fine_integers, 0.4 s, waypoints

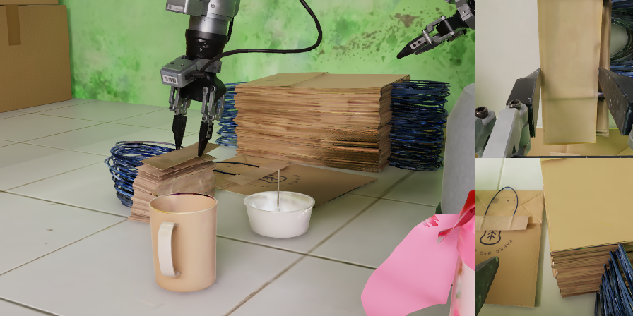R 308 -210 236, 81 14 -57, 17 -99 0, 101. L 466 211 103, 8 15 -99, 98 16 10, 43. Camera -311 948 341, 65 -72 -23, -74 -67 0
30825,-21000,23565,-27085,-2337,-14175,10140,46592,21085,10277,-19964,-23566,-2597,4350

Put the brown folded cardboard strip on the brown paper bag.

30825,-21000,23565,-27085,-2337,-14175,10140,45339,20796,12767,-19974,-23608,-2556,3500
